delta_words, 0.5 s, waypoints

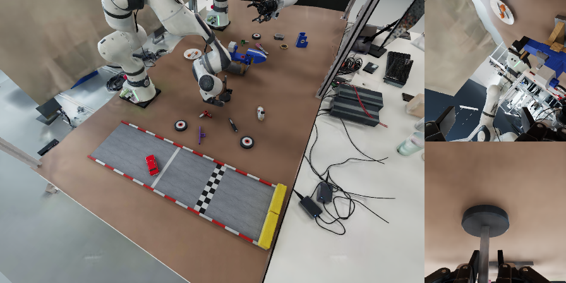R 57 799 911, 26 70 66, -93 -1 37, 28. L 239 582 1400, -91 14 -38, 37 66 -66, 87. Camera 869, -1 83 56, 100 2 0

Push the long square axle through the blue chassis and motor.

R right 3 down 1 near 1 tipaway 0 open 1 L right 0 tipaway 0 open 1
